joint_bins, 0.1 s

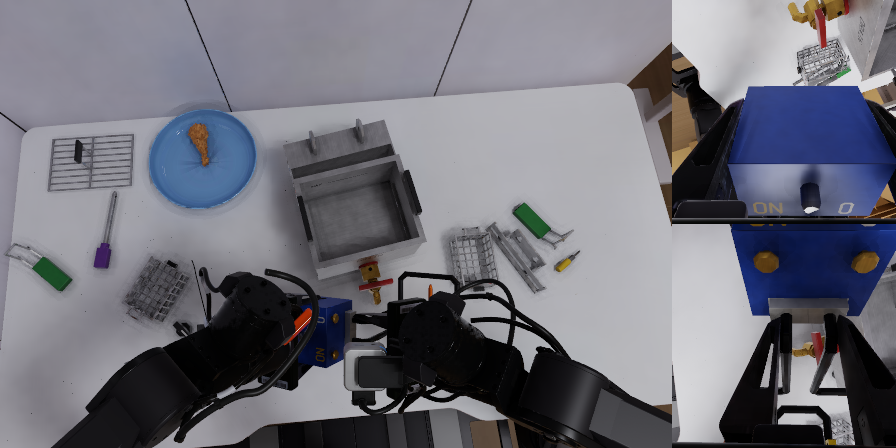R joints 58 92 -90 44 3 -32, 194 -15 230, 30 60 -74, 95 -10 30, 33. L joints -52 94 -91 51 -8 -132, 208 46 207, 20 -55 -81, 95 -9 29, 72. Camera 168 20 837, 27 -3 -96, -10 -100 0

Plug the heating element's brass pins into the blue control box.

128 127 128 128 128 128 0 128 129 127 130 129 127 241
